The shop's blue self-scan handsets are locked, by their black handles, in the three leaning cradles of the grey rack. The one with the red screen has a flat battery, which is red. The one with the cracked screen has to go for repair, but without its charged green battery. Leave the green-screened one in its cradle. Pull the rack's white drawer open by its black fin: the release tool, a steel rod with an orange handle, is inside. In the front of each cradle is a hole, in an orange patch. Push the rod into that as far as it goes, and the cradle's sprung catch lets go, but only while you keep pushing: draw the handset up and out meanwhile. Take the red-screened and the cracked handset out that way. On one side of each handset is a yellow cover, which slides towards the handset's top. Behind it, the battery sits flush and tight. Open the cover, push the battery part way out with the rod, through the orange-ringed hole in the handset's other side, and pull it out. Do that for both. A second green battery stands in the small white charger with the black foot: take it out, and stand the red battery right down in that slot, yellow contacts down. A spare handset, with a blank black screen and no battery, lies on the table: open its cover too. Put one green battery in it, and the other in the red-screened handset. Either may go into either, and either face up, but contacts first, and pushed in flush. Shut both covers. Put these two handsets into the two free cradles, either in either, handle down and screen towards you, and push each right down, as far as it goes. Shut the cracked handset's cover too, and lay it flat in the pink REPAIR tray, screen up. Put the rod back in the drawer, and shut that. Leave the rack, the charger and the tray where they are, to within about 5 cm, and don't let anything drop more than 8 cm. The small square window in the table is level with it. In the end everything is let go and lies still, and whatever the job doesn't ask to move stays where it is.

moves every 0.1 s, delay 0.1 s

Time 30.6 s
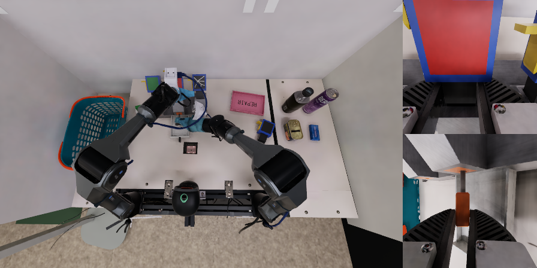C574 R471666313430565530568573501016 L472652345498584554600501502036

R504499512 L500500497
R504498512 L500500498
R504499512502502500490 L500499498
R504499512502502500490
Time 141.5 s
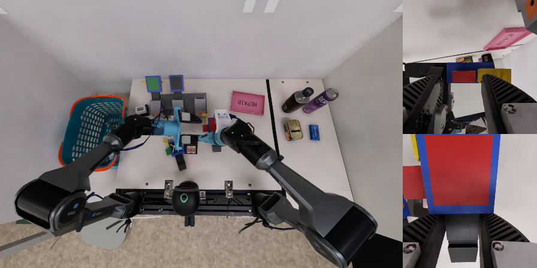C574 R514652289485596522599514507036 L500644296585551510499483598049

L511506508501496500500
L505502507501497500500
L502499504
L502498503
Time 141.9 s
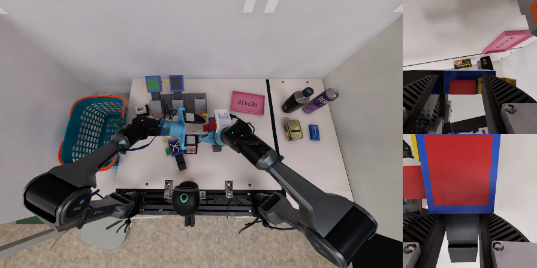C574 R515652289486596523599513507036 L503646297585552511498482598049

L502497503501498499460
L502497503501498499460
L501498503500499500464
L500499501500500500470
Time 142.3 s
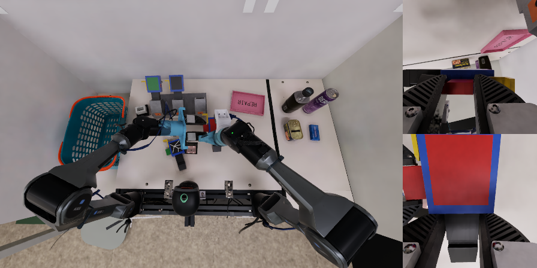C574 R514651289485596523599513507036 L503646298585551513496482598030

L499499500500500500470
L499499500500500500470
L493499500
L486498499
L481497498
L478497497
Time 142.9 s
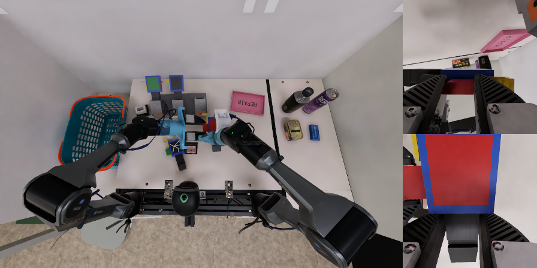C574 R514651290485596523599514507036 L501645298585551512497482598030

L477497496
L478498496
R501501499 L473496502507502505490
R501501499 L468495508513503510490
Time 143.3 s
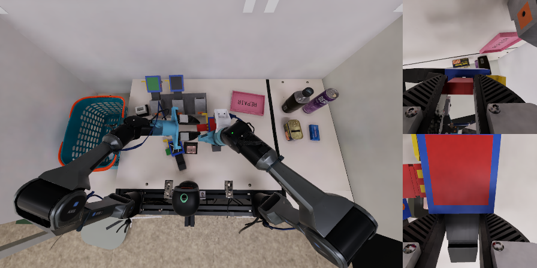C574 R514651290485596523599514507036 L496644298585551513496482598030

R501501499 L464495512517505513490
L463494514518506514490
L463494515519506515490
L463494515519506516490
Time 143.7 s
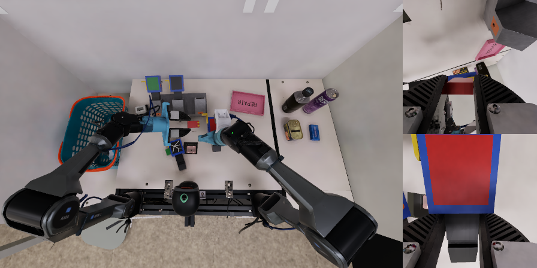C574 R514651289485596523599514507036 L485643303579559518504465594030

L463494515518506516490
L463494515517506517490
L463493516516506518490
L463493516516506518490
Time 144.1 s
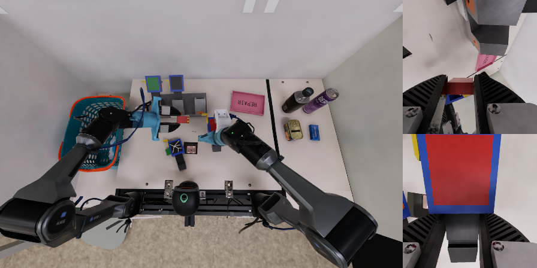C574 R514651289485596523599513507036 L474641308570567526517450585030

L462493516516506519490
L461494516516506519490
L461494516514506520490
L461494516513507520490
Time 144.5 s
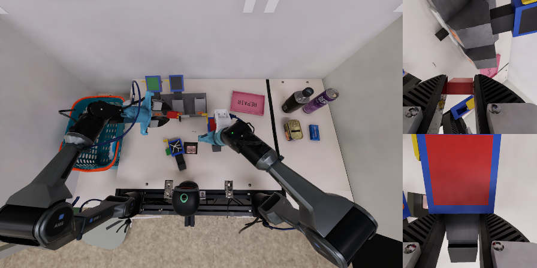C574 R514651289485596523599513507036 L464639314558574533534441574030

L461493516513507521490
L460493516513506521490
L460493517512506522490
L459493517512506522490
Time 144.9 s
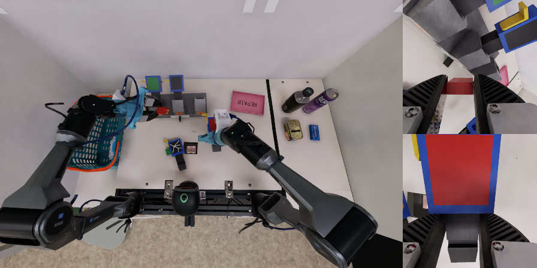C574 R514651289485596523599513507036 L453637319545580539552441562030

L458492518511506522490
L458493517509506523490
L458493518508506523490
L458495518507506523490
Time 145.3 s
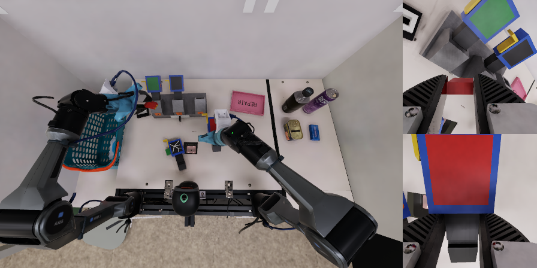C574 R514651289485596523599513507036 L442634325530584546569448550030

L461503516505507523490
L465510515502509523490
L470520513499510523490
L473526511496511522490
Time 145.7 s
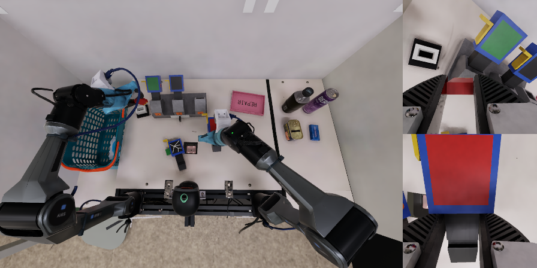C574 R514651289485596523599513507036 L430635330513587547585466540030

L476529509495511522490
L478528510495511522490
L485518507497508515490
L486515508497507514490
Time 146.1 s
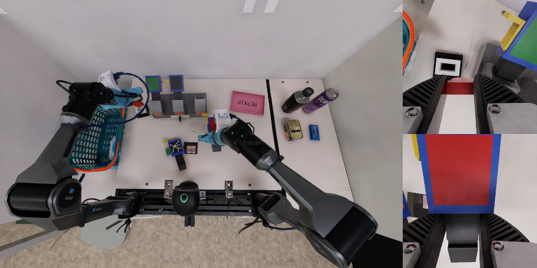C574 R514651289485596523599513507036 L424645332499591540594488531030

L486514508498507513490
L486515508498508513490
L488511506498506510490
L492509505500503506490
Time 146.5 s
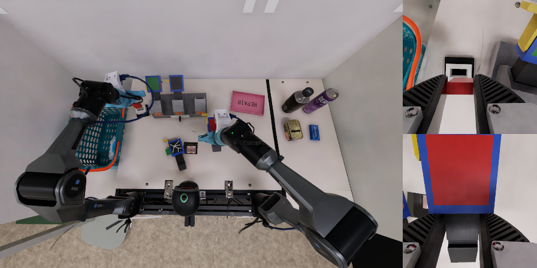C574 R514651289485596523599513507036 L422649334492592538597498526030

L495508504501501504490
L496509504502501502490
L497508503
L497510502
